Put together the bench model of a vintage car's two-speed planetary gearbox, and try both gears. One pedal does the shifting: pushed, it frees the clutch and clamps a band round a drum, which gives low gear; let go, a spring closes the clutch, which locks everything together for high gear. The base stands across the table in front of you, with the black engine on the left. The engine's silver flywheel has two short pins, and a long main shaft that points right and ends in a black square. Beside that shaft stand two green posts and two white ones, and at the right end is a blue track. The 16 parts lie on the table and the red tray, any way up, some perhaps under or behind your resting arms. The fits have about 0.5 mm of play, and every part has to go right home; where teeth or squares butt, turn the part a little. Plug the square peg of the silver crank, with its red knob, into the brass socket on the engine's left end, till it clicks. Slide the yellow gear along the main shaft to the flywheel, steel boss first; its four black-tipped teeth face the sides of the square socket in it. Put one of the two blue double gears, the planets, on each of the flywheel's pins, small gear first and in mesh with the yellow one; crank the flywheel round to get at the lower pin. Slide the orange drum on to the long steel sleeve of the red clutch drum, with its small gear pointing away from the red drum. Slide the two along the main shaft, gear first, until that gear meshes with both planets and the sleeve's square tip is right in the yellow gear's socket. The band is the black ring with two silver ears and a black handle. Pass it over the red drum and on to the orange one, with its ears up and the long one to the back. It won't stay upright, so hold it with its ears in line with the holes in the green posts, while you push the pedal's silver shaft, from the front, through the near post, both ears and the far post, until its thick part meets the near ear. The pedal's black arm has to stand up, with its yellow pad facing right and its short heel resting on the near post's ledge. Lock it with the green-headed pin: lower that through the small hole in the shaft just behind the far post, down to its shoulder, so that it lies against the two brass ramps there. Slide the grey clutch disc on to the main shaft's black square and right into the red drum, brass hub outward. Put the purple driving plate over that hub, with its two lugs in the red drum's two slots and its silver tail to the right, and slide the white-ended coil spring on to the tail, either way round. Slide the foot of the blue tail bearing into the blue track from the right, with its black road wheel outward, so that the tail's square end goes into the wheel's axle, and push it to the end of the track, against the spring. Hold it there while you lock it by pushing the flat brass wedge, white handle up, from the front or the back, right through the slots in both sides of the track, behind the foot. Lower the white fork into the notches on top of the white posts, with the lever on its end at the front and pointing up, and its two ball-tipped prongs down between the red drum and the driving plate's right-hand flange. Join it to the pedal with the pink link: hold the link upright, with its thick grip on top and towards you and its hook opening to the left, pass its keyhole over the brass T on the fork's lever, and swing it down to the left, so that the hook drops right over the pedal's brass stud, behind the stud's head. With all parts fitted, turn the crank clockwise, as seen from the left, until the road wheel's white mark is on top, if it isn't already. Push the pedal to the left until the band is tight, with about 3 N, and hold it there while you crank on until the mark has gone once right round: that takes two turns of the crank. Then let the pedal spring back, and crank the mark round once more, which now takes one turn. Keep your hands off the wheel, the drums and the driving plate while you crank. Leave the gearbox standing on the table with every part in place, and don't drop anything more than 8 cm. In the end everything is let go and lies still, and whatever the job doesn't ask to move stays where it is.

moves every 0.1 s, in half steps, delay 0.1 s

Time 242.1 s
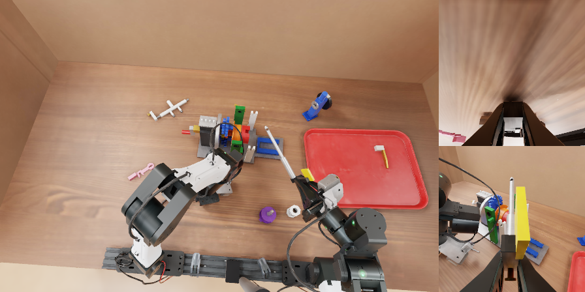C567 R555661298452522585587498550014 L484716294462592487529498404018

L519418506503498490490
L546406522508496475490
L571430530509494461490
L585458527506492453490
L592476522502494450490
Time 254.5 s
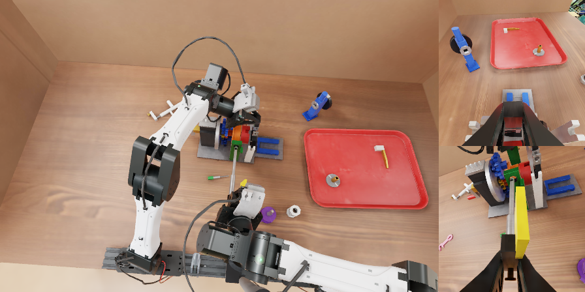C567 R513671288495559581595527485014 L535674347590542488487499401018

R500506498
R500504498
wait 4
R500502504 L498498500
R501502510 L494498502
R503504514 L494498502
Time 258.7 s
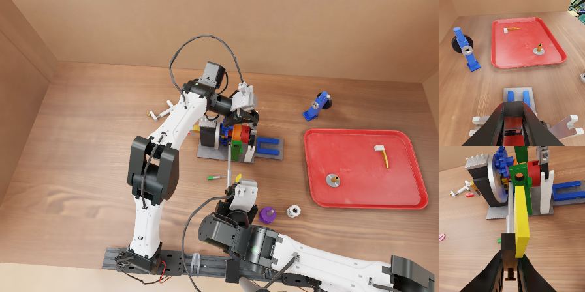C567 R511677293494555583597522493014 L533673348590542488487500401018

R480472478491506513490
R478472478491506515490
R478470476491506515490
R480470474489506513490
R486472477491504513490
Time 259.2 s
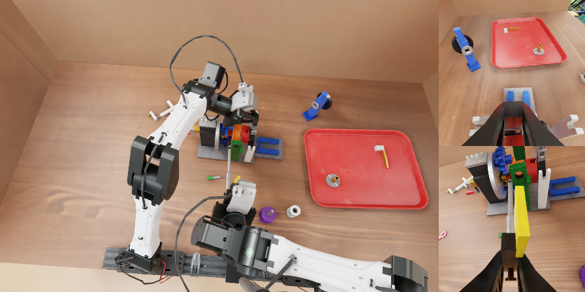C567 R510674290497560580597521488014 L533673348590542488487500401018

R493476483493504515490
R489476483493500517490
R489474483493500517490
R483472483494498519490
R483472485496496520490
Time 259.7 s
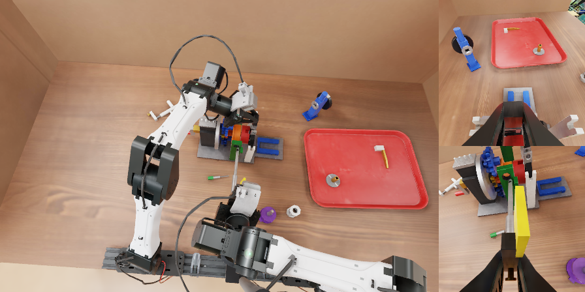C567 R514673289503561579597517482014 L533673348590542488487500401018

R483472487496494520490
R487476489496494518490
R489480491495494516490
R489486493495494514490
R494488495495494512490
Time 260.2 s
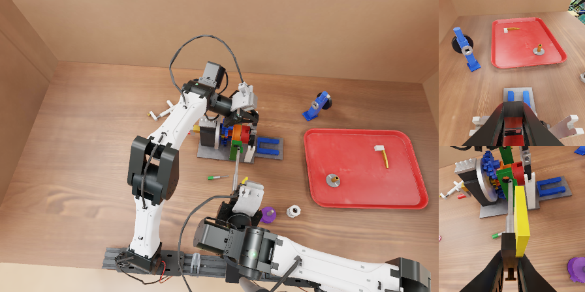C567 R515671289502561579596521482014 L533673348590542488487500401018

R492490495497494510490
R492490495497494508490
R492492495497494508490
R492492495497494508490
R491492493497494508490
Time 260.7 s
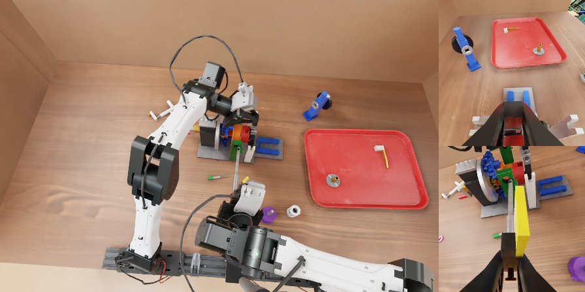C567 R515671289501562579596522482014 L533673348590542488487500401018

R489492493497496508490
R490492495499496508490
R490492495499496506490
R493494493498496504490
R495498492
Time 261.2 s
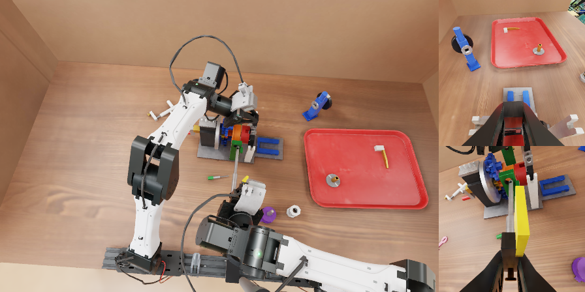C567 R514670290499561579595525482014 L533673348590543488487500401018

R495500492
R495502492
R495502492
R496502494
R496502494
R496502496
R496502496
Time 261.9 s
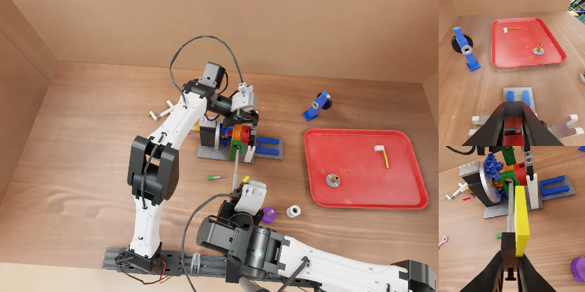C567 R514670289499561579595525482014 L533673348590543488487500401018

R496500496
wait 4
R496498502500500504490 L498500500
R494496504 L494500501
R495496506 L492500501
R495496510 L492498501
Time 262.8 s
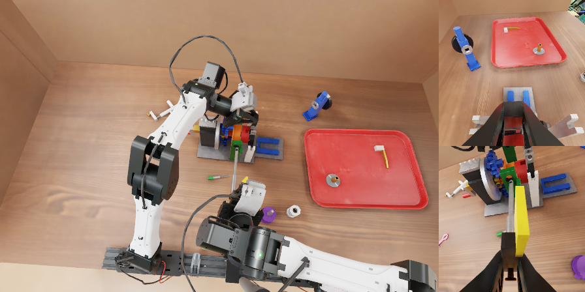C567 R514670289498562578595525483014 L533673348590543488487500401018

R497498514 L492498499
R497498514 L492498497
R502500518 L490498497
R504500518 L488498499
R503502514 L490498499
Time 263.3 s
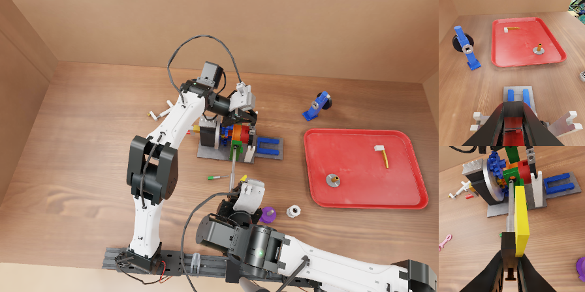C567 R513670290496562578595527483014 L532673348590542488487500401018

R503502510 L490498501
R503502508 L490498503
R503502508 L490498503
R503502508 L492498503
R502502506 L492500505
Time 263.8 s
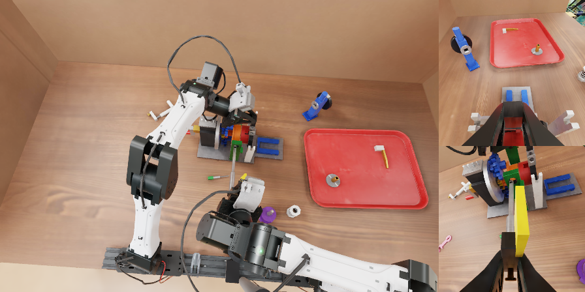C567 R513670291496562578595527484014 L532673347590542487486499401018

R502502504 L492500505
R502504502 L492500505
R502504500 L492500505
R502504500 L493500507
R502504500 L495500506
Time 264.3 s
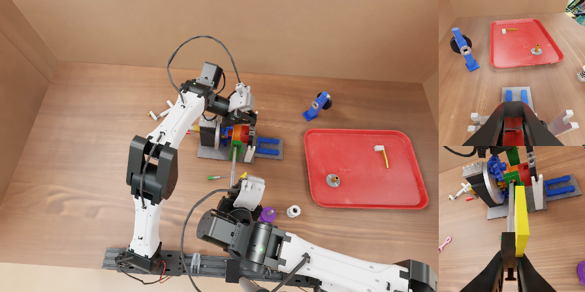C567 R513670292496562578595527484014 L531673347590541487486500401018

R502504500 L495500506
R502504498 L495500506
R502504498 L494500504
R502504500 L494500504
L496500504
L496500504
L496500504
L496500504
L497500506502498504490
L497502508502498506490
L499502510504498506490
L499502514504498504490
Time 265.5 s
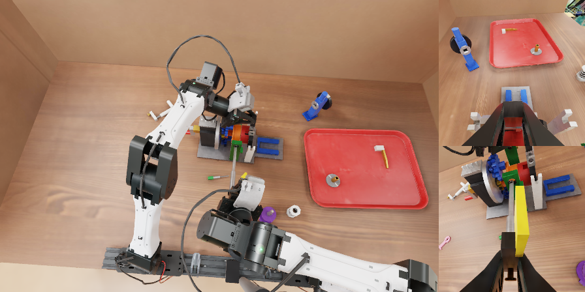C567 R513670292496562578595526484014 L531673347590542487486499401018

L499504516504498504490
L499504516504498504490
L499504514504498504490
L499504514
L499504514
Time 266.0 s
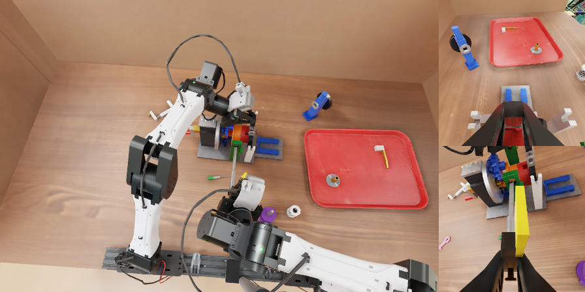C567 R513670292496562578595526483014 L531673347590543487486499401018

L499504514
L501504514
L501504510
L501502506
L500502504
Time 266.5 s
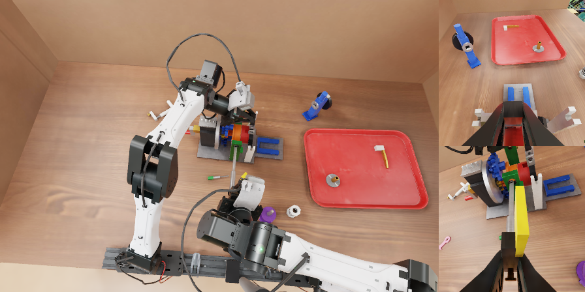C567 R513670292496562578595526483014 L531673348589544488487500401018

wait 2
L508504497
L508502497
L508502497
L508502497
L506502498
L506502498
L506502498
L506502498
L506502498
L506502498
L506502498
L504502500
hold
L502502498
L502504496
L499504494502500500490
L499504492
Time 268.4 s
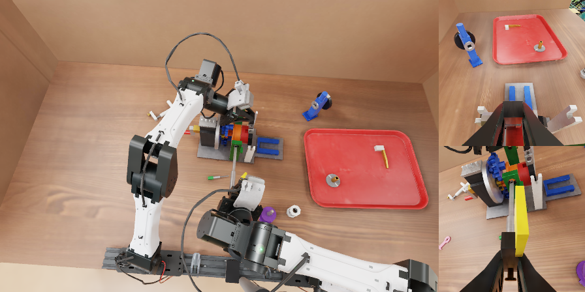C567 R513670292496562578595526483014 L530673349589544489487500401018

L495504490502500504490
L491502489501500508490
L485500489501500510490
L481500492501500512490
L477498492499498512490
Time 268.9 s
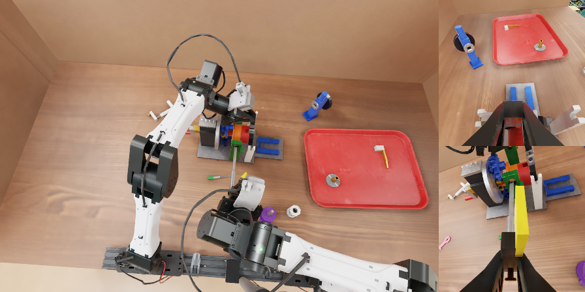C567 R513670292496562578595526483014 L531674349589544489486504401018

L472498496497496510490
L466498499495494510490
L464498499493494511490
L466498501493494509490
L468498501491492507490
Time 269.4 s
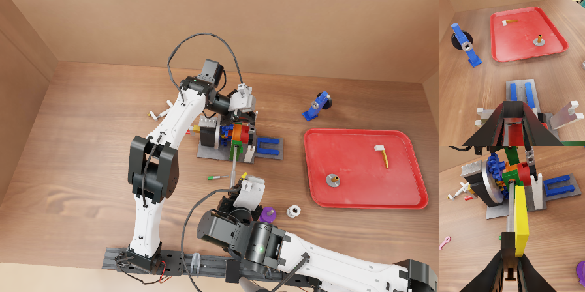C567 R513670292496562578595526483014 L530674348587548489483507402018

L470500503490492505490
L470498503490492505490
L470498501488492503490
L470498503490492503490
L500500500500500500490
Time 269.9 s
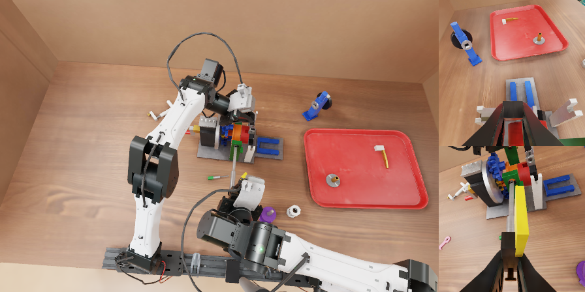C567 R513670292496562578595526483014 L530674348586549489483507402018

L500500500
hold
hold
hold
L504500496
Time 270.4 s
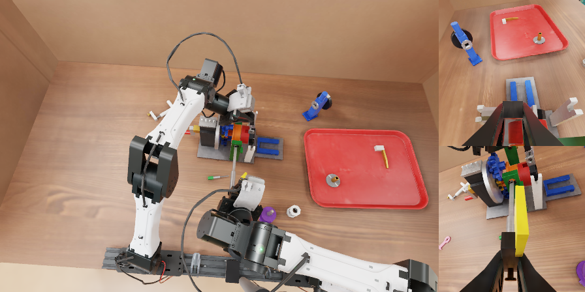C567 R513670292496562578595526483014 L530674348586549489483507402018

L508500495
L513500493495498506490
L517500491493496511490
L521498490491494515490
L525498490489492517490
L525498492488492519490
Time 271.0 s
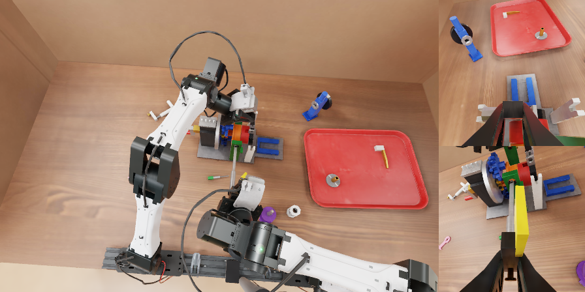C567 R513670292496562578595526483014 L530674349583555491485507401018

L525498492487492517490
L519498490491494511490
L513498491492496503490
L507498491492498501490
L505496492494500499490
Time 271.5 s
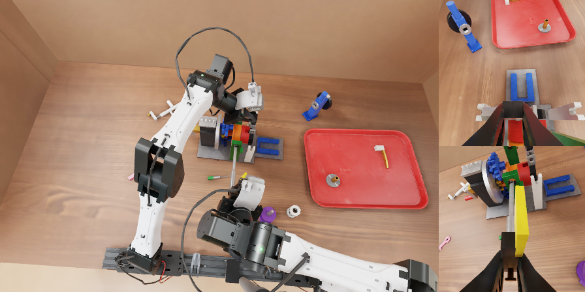C567 R513670292496562578595526483014 L532674349578562492488503401018

L505496490494500499490
L505496490494500499490
L505496490494500499490
L505496490494500499490
L505496490494500499490
L505496490494500499490
L505496490494500499490
L505496492494500499490
L505496492
L505496494
L503498494
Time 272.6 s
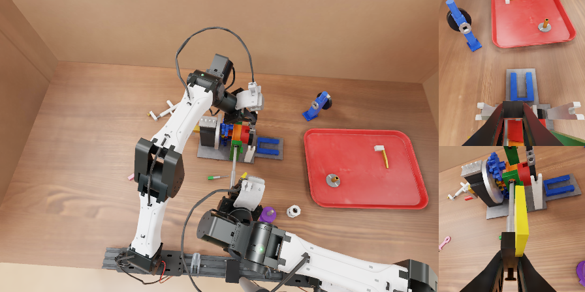C567 R513670292496562578595526483014 L531674349577563492489502401018

L504498496
L504498496
L502498496
L502498498
L502498498
L502498498
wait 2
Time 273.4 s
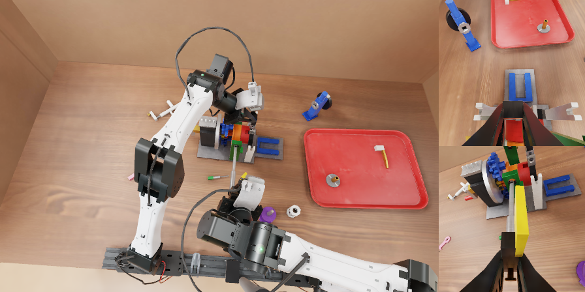C567 R513670292496562578595526483014 L531674348577563492489501401018

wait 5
L500500500
L498500500
L496500500
L496500500
L496498498
L496498498
L494498499
L494498499
L494498501
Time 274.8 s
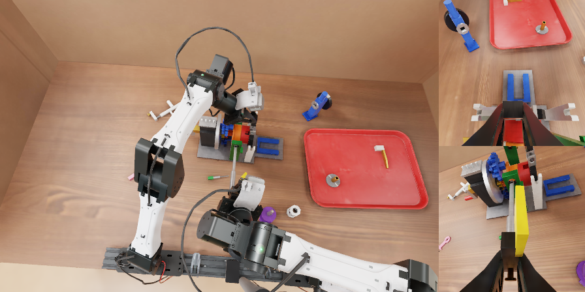C567 R513670292496562578595526483014 L531674348578562491488500401018

L496500500
L496500500
L496500500
L496500500
L496500500
L496500500
L496500500
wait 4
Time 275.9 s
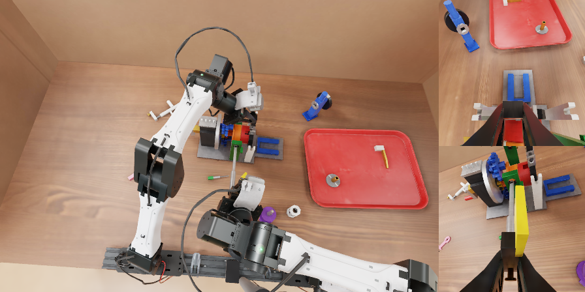C567 R513670292496562578595526483014 L531674348578562491488500401018

L498498500
L498498502
L498498502
L498496504
L498496504
L499496506
L499494506
L499496506
L499496508
L501496508
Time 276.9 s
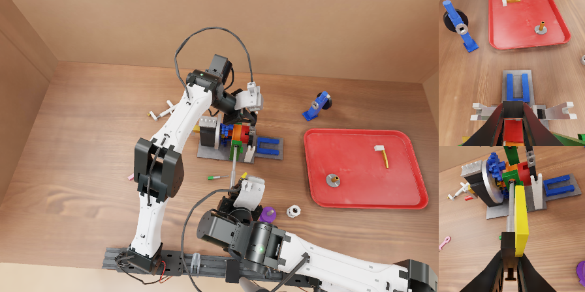C567 R513670292496562578595526483014 L531674347578562490488499401018

L501496508
L499500506
L499504506
L500504504
L500504504
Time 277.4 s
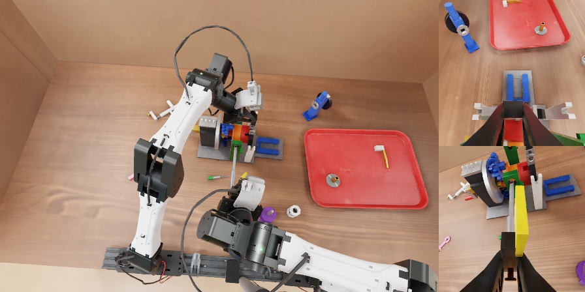C567 R513670292496562578595526483014 L531673348578562490488500401018

L500506504
L500504504
L504500500
L508498495
L508498495
L508498495
L508498495
L508498495
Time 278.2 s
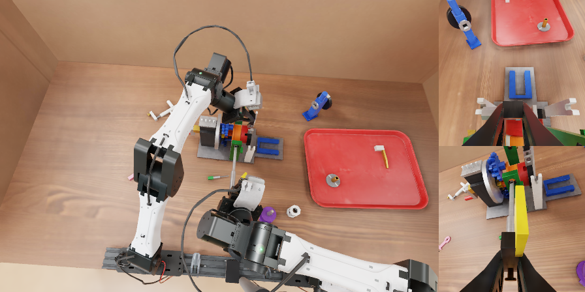C567 R513670292496562578595526483014 L530673349577564492489500401018

L506498496
L506498496
L504498496
hold
hold
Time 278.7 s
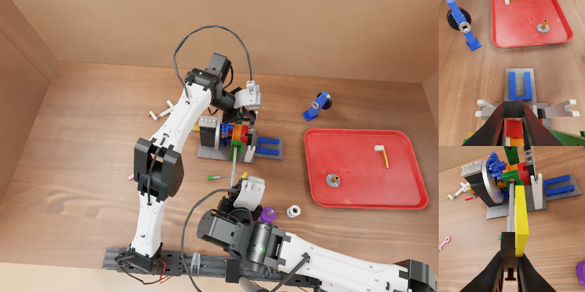C567 R513670292496562578595526483014 L530673349577563491489500401018

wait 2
L496500498
L492500501
L488500499
L488502499
L484502499
L480502500
L476502500
L474504500
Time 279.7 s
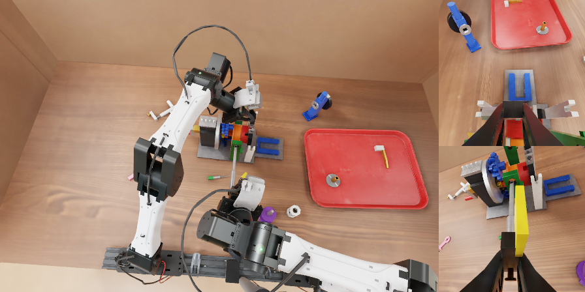C567 R513670292496562578595526483014 L530673349578561491488500401018

L474504500
L476504498
L474504498
L472504498
L476502498
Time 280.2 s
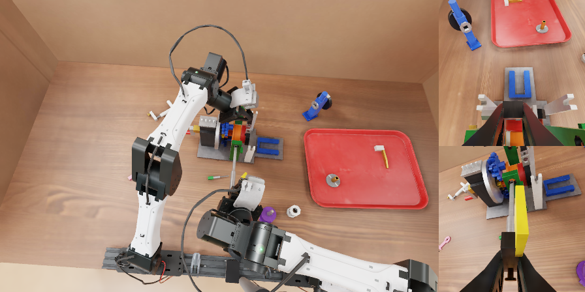C567 R513670292496562578595526483014 L528673349579561491488500401018

L482502498
L484502497
L486502497
L486502497
L484502497
L486500497
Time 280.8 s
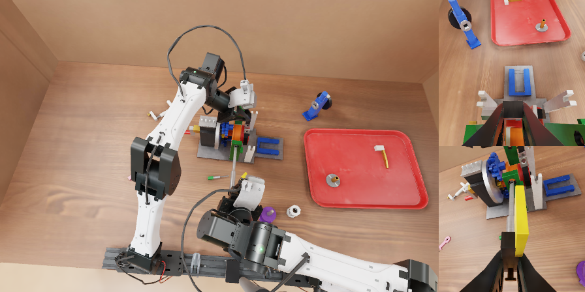C567 R513670292496562578595526483014 L527674349578561490488499401018

L490498499
L492498499
L494498499
L494498499
L496498500
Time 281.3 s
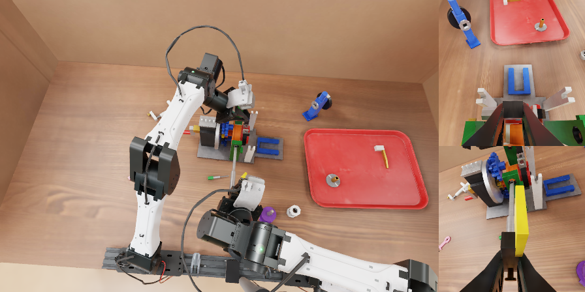C567 R513670292496562578595526483014 L526674349579561490487500401018

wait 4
L500498500
L498498500
L496498500
L496498502
L494498502
L494496502
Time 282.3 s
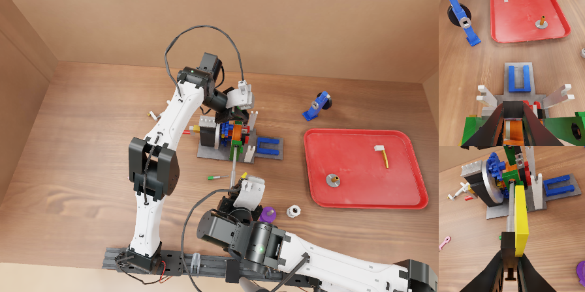C567 R513670292496562578595526483014 L525674349578562491488500401018

L494496502
L494496502
L496496502
L496496502
L498496502
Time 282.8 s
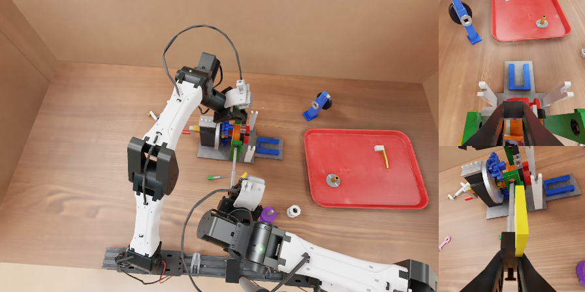C567 R513670292496562578595526483014 L523674349577563491489499401018

L498496502
L500496502
L500496502
L500496502
L500496502
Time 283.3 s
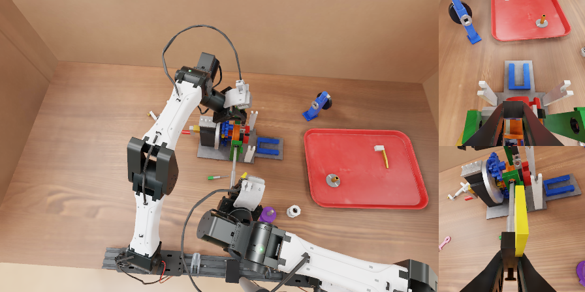C567 R513670292496562578595526483014 L523674349577563491489500401018

L502496502
L504496502
L504496502
L504496502
L504498502
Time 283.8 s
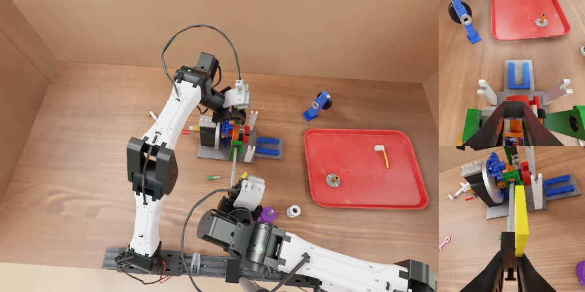C567 R513670292496562578595526483014 L523674349577563491489500401018

L504498502
L504498502
hold
hold
hold
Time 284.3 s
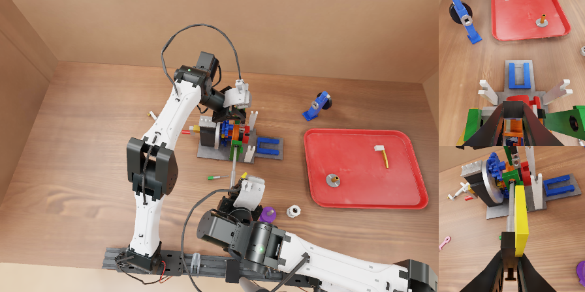C567 R513670292496562578595526483014 L523673349577563491489500401018

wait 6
L502504500
L502506500
L500506500
L498506500
L494504501
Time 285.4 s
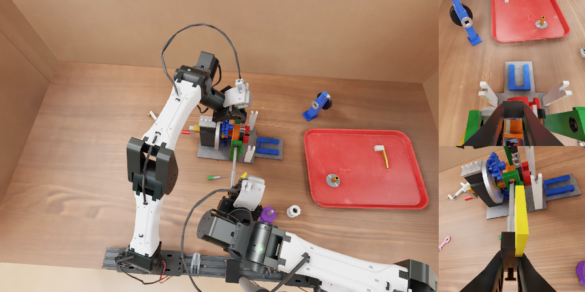C567 R513670292496562578595526483014 L523673349578562491488500401018

L492504501
L490504501
L486504501
L484504501
L482504502
L482504502
L482504502
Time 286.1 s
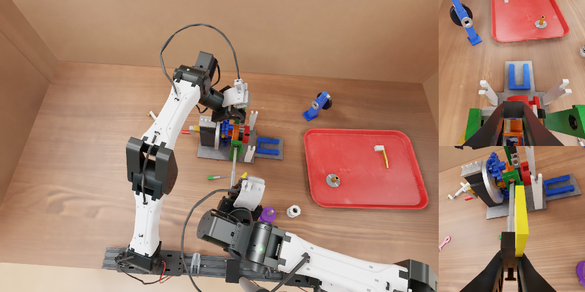C567 R513670292496562578595526483014 L522673349578562491488500401018

L480504502
L484504501
L486504501
L490504501
L490504501
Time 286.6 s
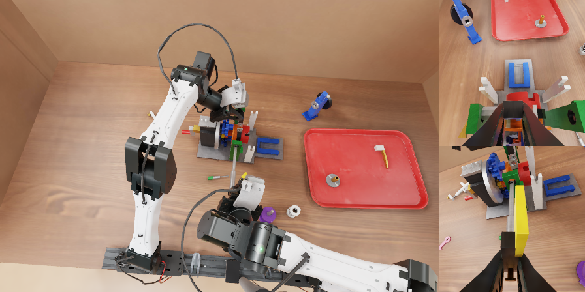C567 R513670292496562578595526483014 L521673350578562491488500401018

L490504501
L490504501
L490504501
L492504501
L496504500
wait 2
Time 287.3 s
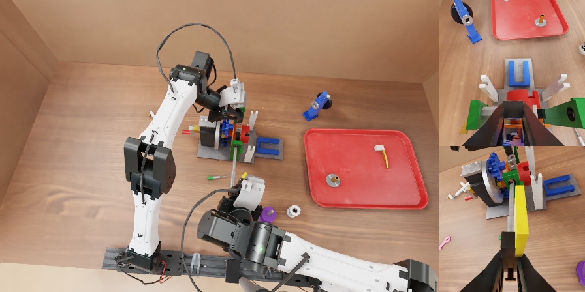C567 R513670292496562578595526483014 L520673350578562491488500401018

hold
hold
hold
L498504500
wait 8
R500502504502500500490
R503504508504500500490
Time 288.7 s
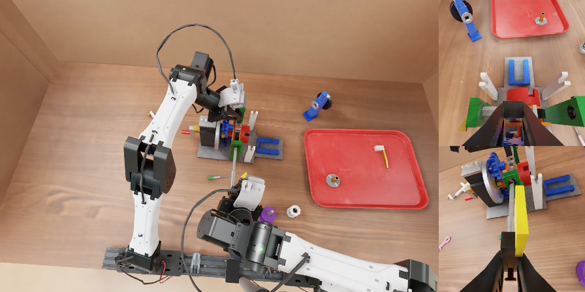C567 R513670292496562578595526483014 L519673350578562491488500401018

R505508512506498498490
R507512511508498495490
R507514507509496493490
R506516505509498493490
R506516505511498493490
